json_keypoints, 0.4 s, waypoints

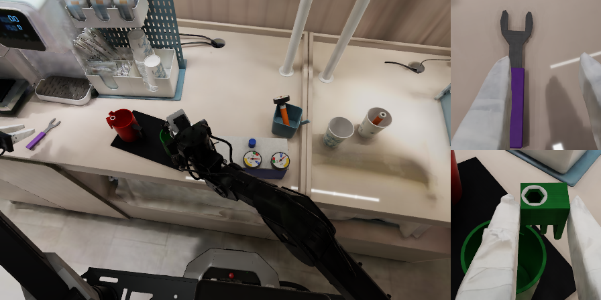R 451 204 159, 77 57 -29, 61 -78 10, 26. L 423 671 83, 75 -32 -58, -33 -94 9, 40. Camera 69 30 762, 45 4 -89, 10 -100 0
{"right": {"points": [358.6, 135.7, 193.2, 437.0, 221.7, 156.3, 465.0, 186.0, 160.8]}, "left": {"points": [332.2, 709.3, 152.3, 412.8, 643.0, 85.9, 432.5, 699.7, 80.4]}}

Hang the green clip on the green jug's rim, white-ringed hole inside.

{"right": {"points": [363.3, 134.5, 191.6, 447.9, 210.2, 151.6, 460.0, 194.3, 152.1]}, "left": {"points": [328.2, 731.8, 121.4, 410.3, 665.7, 56.9, 432.4, 721.4, 55.6]}}
